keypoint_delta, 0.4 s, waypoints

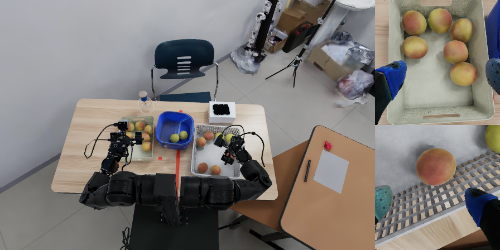R 248 1129 476, 5 98 20, 47 -20 86, 69. L -265 1037 536, 4 69 72, 100 -6 1, 79. Camera 1231, 2 87 49, 100 -2 0

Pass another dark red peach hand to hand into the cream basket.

R506558515514503494511497504 L500500500505500500496501499
